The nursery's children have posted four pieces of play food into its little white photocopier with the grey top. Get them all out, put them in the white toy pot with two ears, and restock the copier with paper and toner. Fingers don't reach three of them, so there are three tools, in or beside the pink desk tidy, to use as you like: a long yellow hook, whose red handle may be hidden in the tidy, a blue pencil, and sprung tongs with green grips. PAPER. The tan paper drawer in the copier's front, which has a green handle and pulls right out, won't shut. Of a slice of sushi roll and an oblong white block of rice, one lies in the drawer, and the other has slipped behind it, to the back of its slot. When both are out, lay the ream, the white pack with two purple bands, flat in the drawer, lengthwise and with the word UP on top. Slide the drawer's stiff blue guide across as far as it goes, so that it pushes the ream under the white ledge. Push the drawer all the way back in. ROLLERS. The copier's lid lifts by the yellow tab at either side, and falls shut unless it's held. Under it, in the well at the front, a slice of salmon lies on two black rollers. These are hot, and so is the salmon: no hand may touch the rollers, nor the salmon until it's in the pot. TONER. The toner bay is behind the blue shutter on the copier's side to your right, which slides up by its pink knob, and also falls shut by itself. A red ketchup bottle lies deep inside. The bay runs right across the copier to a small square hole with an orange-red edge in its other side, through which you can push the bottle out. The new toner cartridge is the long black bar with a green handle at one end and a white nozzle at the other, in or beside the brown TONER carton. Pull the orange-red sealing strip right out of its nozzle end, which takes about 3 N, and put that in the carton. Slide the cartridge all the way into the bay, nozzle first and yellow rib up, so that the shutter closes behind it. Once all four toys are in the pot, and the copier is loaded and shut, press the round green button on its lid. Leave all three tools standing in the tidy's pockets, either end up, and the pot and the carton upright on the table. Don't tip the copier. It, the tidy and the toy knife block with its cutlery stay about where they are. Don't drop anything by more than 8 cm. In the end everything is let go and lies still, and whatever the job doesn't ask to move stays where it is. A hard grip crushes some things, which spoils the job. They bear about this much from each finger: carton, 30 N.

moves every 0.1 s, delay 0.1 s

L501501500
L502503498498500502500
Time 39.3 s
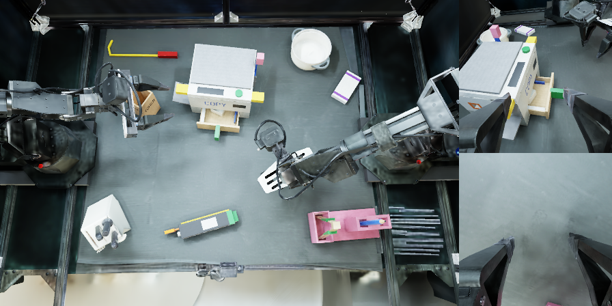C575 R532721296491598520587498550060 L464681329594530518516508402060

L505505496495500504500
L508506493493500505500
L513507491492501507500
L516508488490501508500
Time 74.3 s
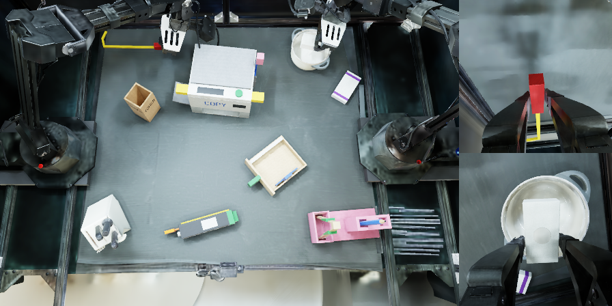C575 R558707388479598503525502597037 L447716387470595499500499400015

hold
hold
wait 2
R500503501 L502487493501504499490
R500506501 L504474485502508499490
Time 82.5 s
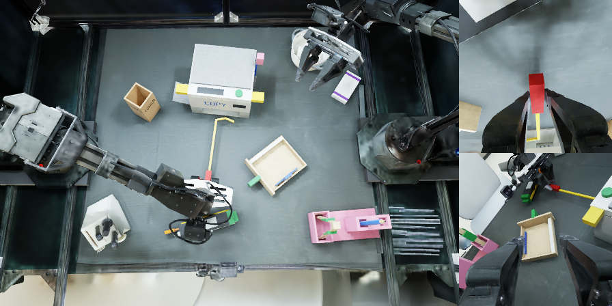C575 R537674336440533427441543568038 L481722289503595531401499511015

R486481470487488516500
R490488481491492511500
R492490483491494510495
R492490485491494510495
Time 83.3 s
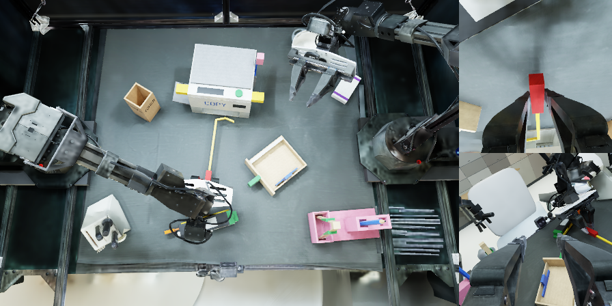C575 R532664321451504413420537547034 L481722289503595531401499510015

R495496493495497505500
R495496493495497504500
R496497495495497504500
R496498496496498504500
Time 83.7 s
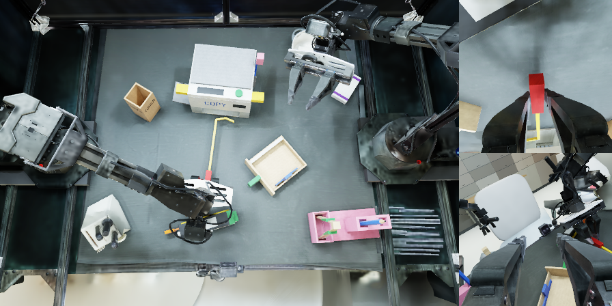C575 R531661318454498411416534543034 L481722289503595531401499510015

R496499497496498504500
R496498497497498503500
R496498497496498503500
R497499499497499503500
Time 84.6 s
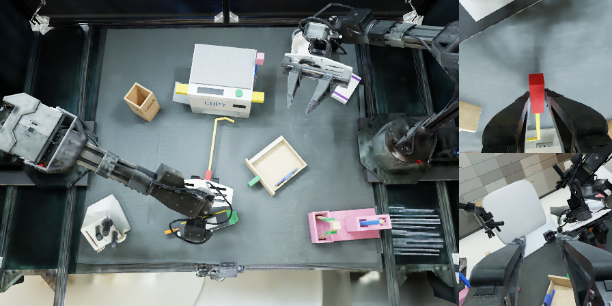C575 R530660315457493410414532539034 L481722289503595531401499510015

R498500502
hold
hold
hold
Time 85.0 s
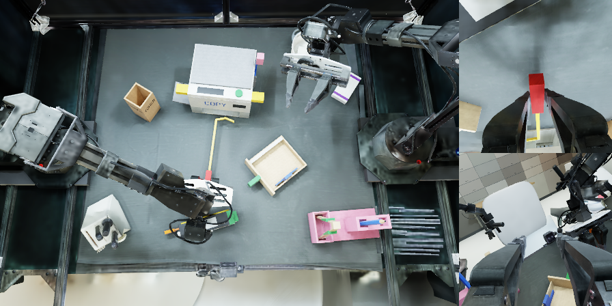C575 R530660316457492410413532538034 L481722289503595531401499510015

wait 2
L501500511
L502499520
L503498528501499500490
L502497530
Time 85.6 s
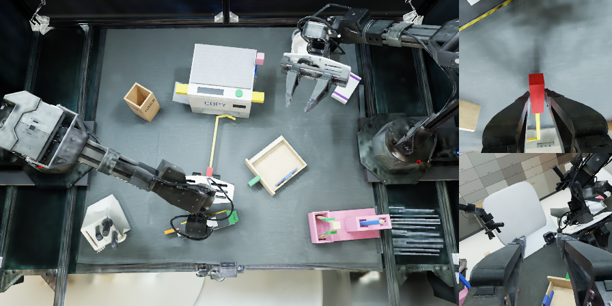C575 R530660316457492410413532538034 L482722292502595531401499510015

L502494528
L501493526501501499490
L501493524
L500494522
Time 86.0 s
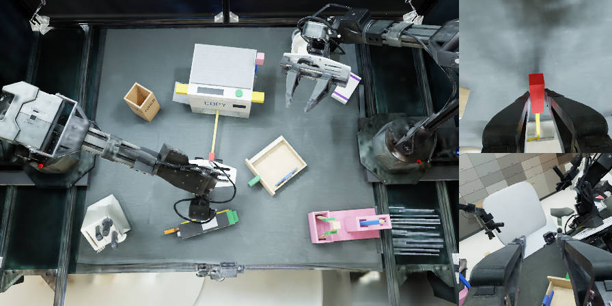C575 R530660316457492410413532538034 L483721302502595533400499510015

L500495519
L500496517
L500496516
L500496515
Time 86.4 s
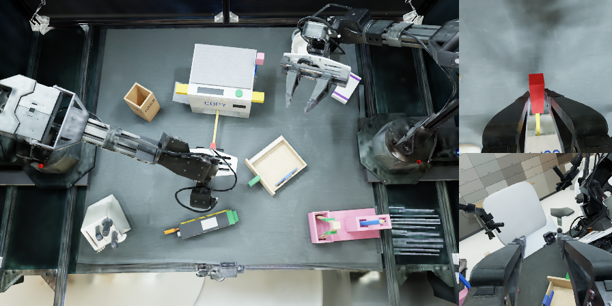C575 R530660316457492410413532538034 L484721309503594533401499510015

L499496515
L499496515
L500496516
L500497515
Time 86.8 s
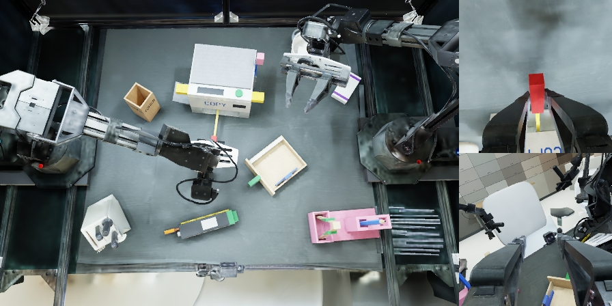C575 R530660316457492410413532538034 L484721314503594533401499510015

L500497516
L500496518
L500497518
L500497517
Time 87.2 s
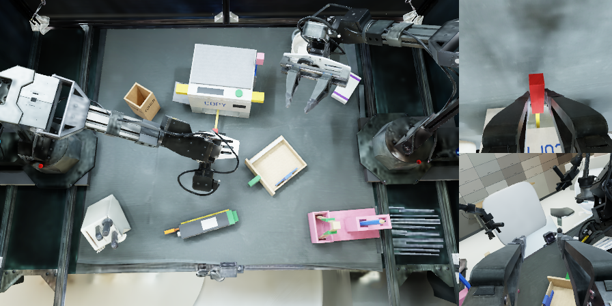C575 R530660316457492410413532538034 L485721319503594533401499510015

L500497513
L499497508
L499497506
L499496507
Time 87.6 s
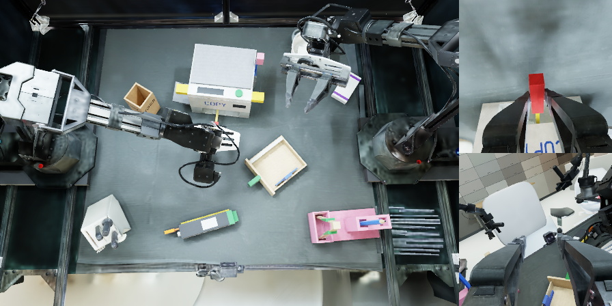C575 R530660316457492410413532538034 L485721324502594533400499510015

L499497509
L499497509
L500496509
L499497506
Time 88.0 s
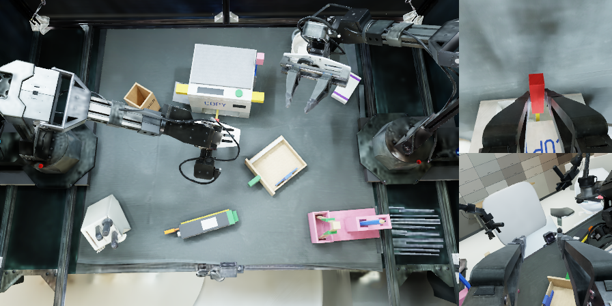C575 R530660316457492410413532538034 L485721326502594533401499510015

L499497502
L499497500
L499497500
L499497500
L499497500
L499497500
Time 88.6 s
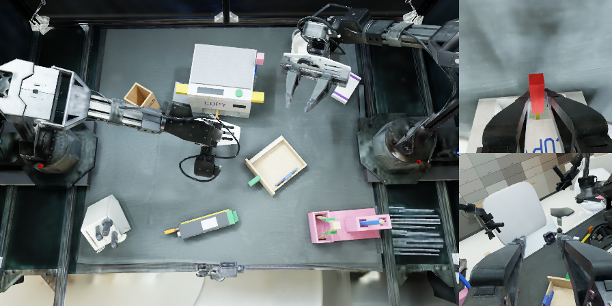C575 R530660316457492410413532538034 L485720328503594533401499510015

L499498500
hold
hold
hold
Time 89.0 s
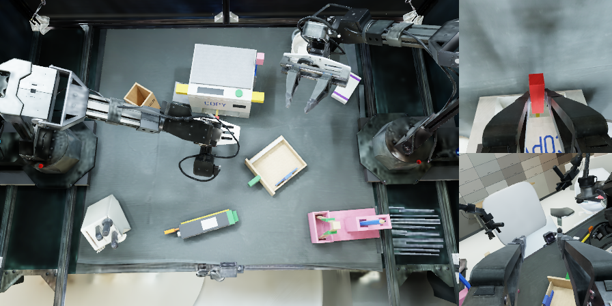C575 R530660316457492410413532538034 L485720328503594533401500510015

hold
L500503500498500500490
L500505499496500500490
L500508500494499501490
L500509501493499501490
L499507490495499501490
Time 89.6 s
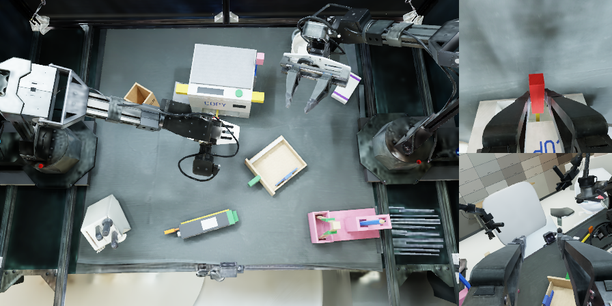C575 R530660316457492410413532538034 L485721327503596528401500511015

L497505480497499501490
L496504471
L496503465
L495503464
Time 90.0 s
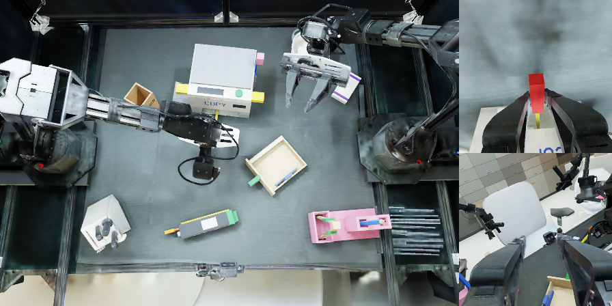C575 R530660316457492410413532538034 L485722322503597525400500510015

L494502465
L494502466
L495501466
L495501466
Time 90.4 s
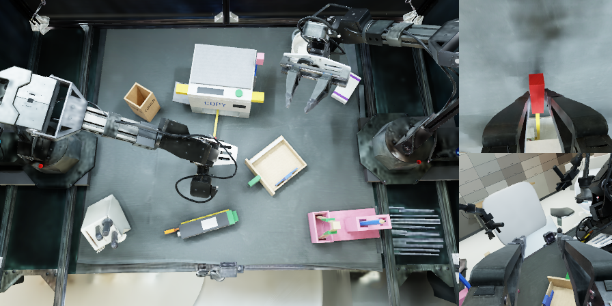C575 R530660316457492410413532538034 L483722311502597525401500510015

L495501466
L496499466499500501490
L497497467497500500490
L499495467495500500490
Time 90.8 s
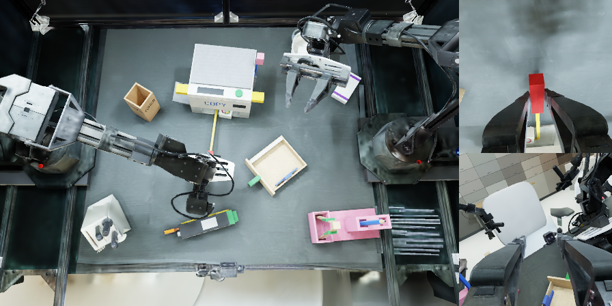C575 R530660316457492410413532538034 L481721301501597525401499510015

L499492468494500500490
L500489469493499500490
L500487470492500500490
L501486471492500500490
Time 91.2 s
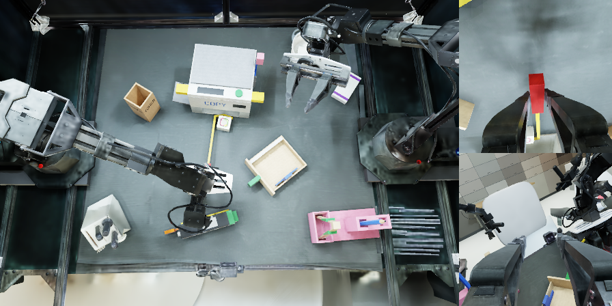C575 R530660316457492410413532538034 L480720292500598519400498510015

L501486472492500500490
L501486473492501499490
L500486474493501499490
L501481480494501499490
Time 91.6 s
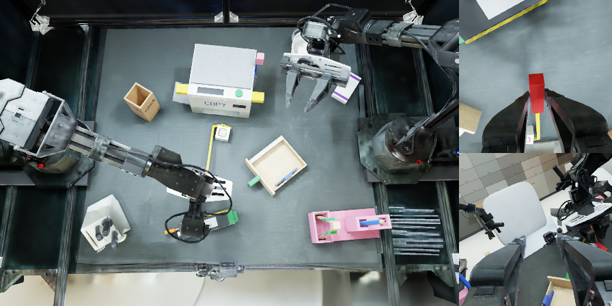C575 R530660316457492410413532538034 L479716285499599510400498509015

L501477486496501500490
L501473494
L501470497
L509470493505501494490
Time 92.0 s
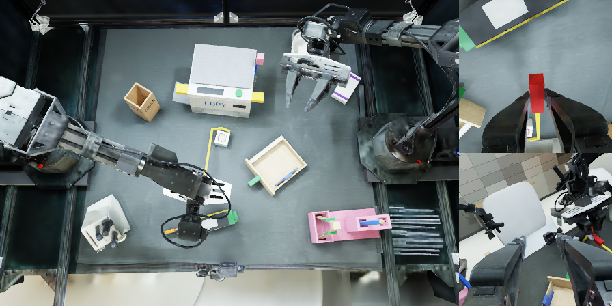C575 R530660316457492410413532538034 L478710282498600507401498510015

L518469488513501490490
L522469481517503487490
L523471477519505487490
L523474479520504488490
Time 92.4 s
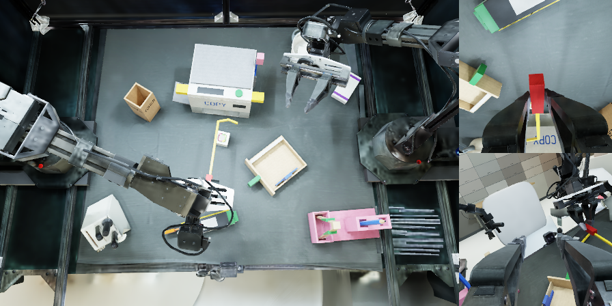C575 R530660316457492410413532538034 L484698280509597522401507512015

L524474482520503488490
L524474483520502488490
L524474483520502487490
L524475483520503487490
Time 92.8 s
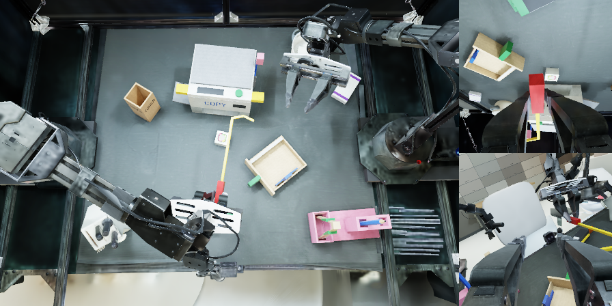C575 R530660316457492410413532538034 L491689276523586545403516518015

L525475484520503487490
L529479491520503487490
L533484498521502486490
L537492507519502487490
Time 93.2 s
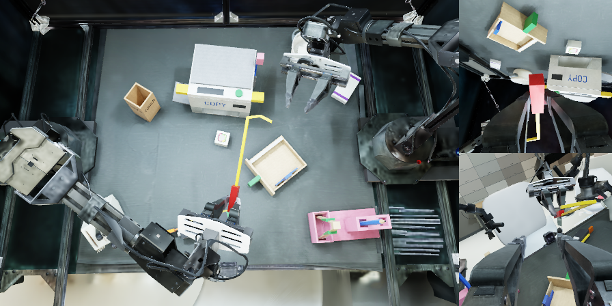C575 R530660316457492410413532538034 L500681273535569563406523527015

L537497512517502488490
L534499514514501490490
L530500515511501491490
L525500514508500493490
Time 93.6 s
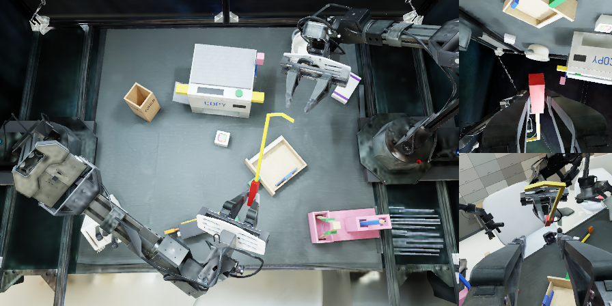C575 R530660316457492410413532538034 L511680277544551574410527535015

L521500511507500494490
L517500508505500494490
L514500506504500495490
L513498506504500495490
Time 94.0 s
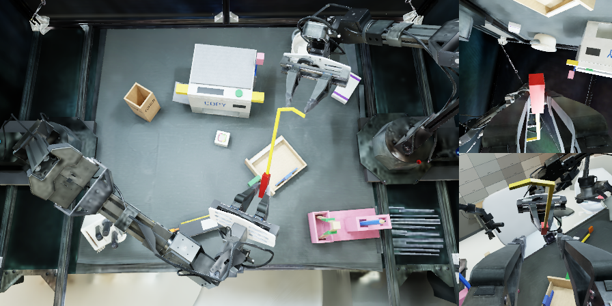C575 R530660316457492410413532538034 L517681281546543577412528538015

L512498505503500496490
L511499505503500496490
L511498505503500496490
L510499505503500496490
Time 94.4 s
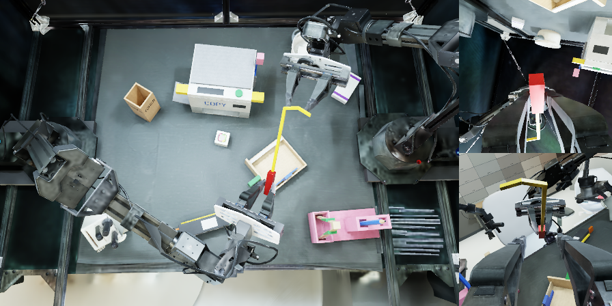C575 R530660316457492410413532538034 L520682283548539579413528539015

L507498503502500496490
L505497502501499497490
L504497501
L503498500
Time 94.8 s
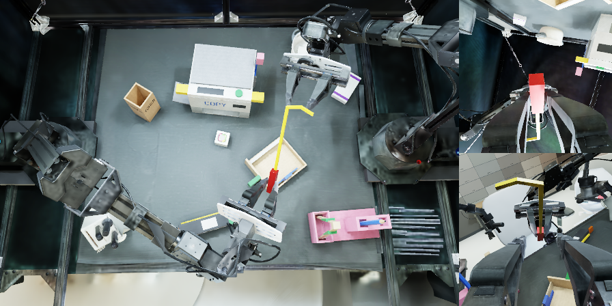C575 R530660316457492410413532538034 L521682284549537579413529540015

L503497501
L503498501
L502498501
hold
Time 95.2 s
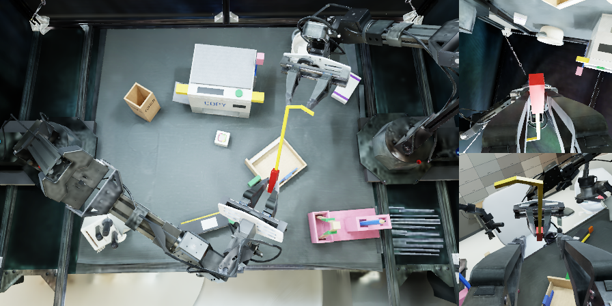C575 R530660316457492410413532538034 L522681284549536580413529540015

hold
hold
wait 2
R493500488
R486500477501501500500
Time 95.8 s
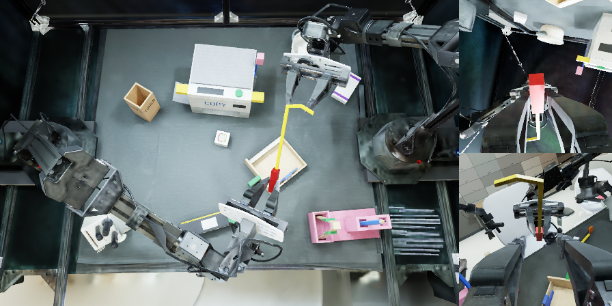C575 R529660316457492410413532538034 L522681284549536580413530540015

R489500478
R491498479
R491498480
R493497484
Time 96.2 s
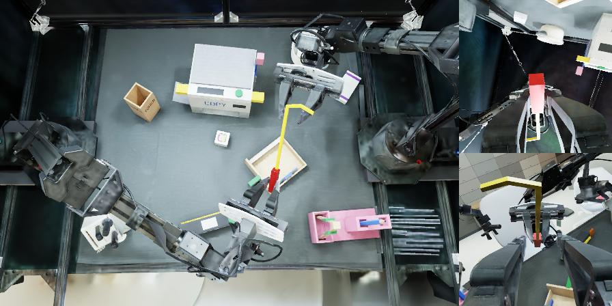C575 R525660309457493410414532539034 L522681284549536580413530540015

R494498485
R495497487
R497498490
R497498490
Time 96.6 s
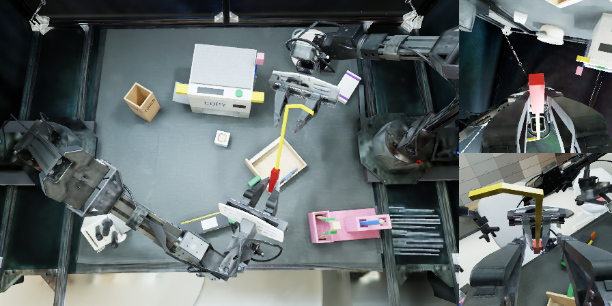C575 R523660304457493410413531539034 L522681284549536580413530540015

R497498491
R498497490
R499498493
R499498494
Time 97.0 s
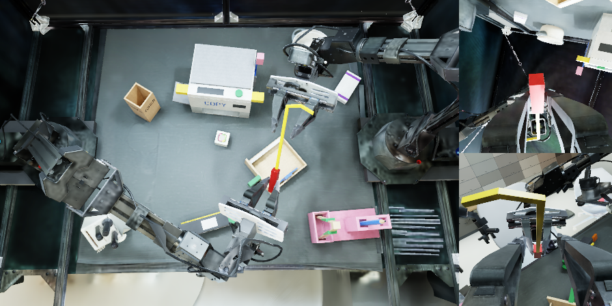C575 R521660301457493410413531539034 L522681284549536580413530540015

R499499494
R499498493
R499498493
R500498494
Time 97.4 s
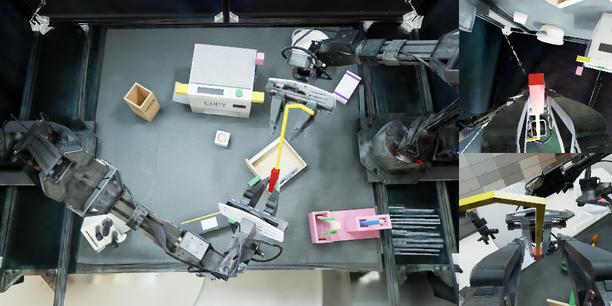C575 R520660300457493410413531539034 L522681284549536580413530540015

R500498495
R501498497
R502498498
R502498498
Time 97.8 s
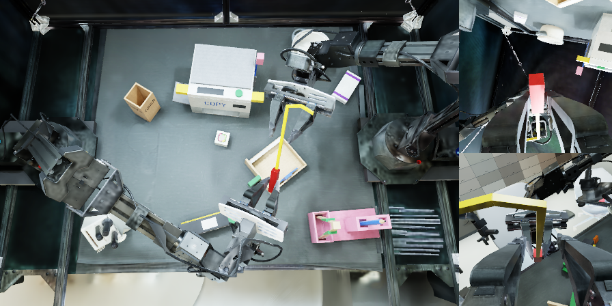C575 R520660299457493410413531539034 L522681284549536580413530540015

R502498498
R501499498
hold
hold
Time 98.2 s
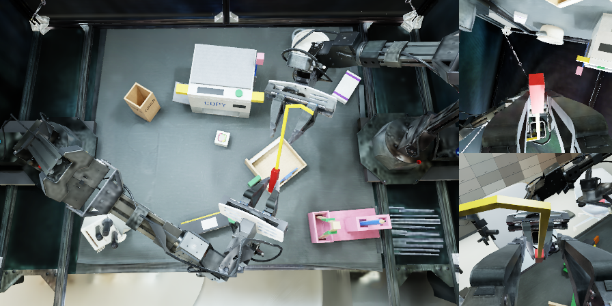C575 R520659299457493410413531539034 L522681284549536580413530540015

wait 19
R500500500500500500466
R500500500500500500466
R500500500500500501480
R500500500500500500495
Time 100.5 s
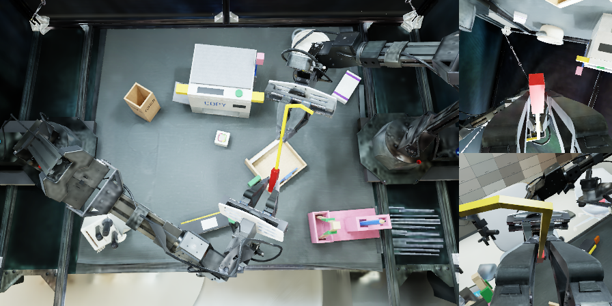C575 R520659298457493410413531539006 L522681284549536580413530539015

R500500500500500500495
R500500501500500500495
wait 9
L500501499500500500514
L500500499500500499514
L500500499500500500511
hold
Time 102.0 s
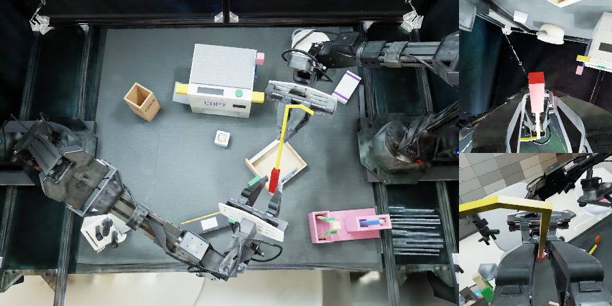C575 R521659298457493410413531539006 L522681284549535580413530540027

hold
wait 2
L494496492500500500506
L488493483500500500506
L484489475500501500510
